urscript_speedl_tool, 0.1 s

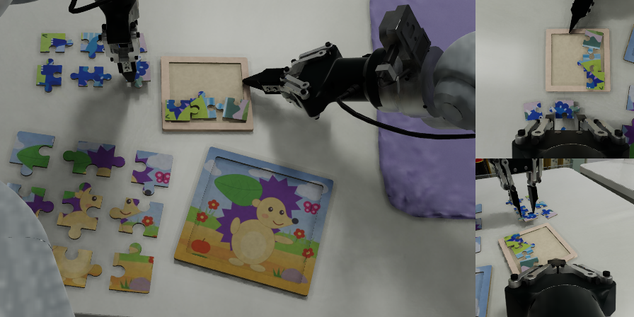R 105 838 628, -75 57 34, 41 0 91, 0. L -39 826 631, 12 99 1, 8 0 -100, 29. Camera 851, 9 85 52, 99 -11 0

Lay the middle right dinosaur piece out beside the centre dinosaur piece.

speedl(in_tool([0.000, 0.000, 0.000, 0.00, 0.00, 0.00]), a=5) # right
rq_move(255) # right
speedl(in_tool([-0.013, 0.000, 0.032, 0.00, 0.00, 0.00]), a=5) # left
rq_move(194) # left
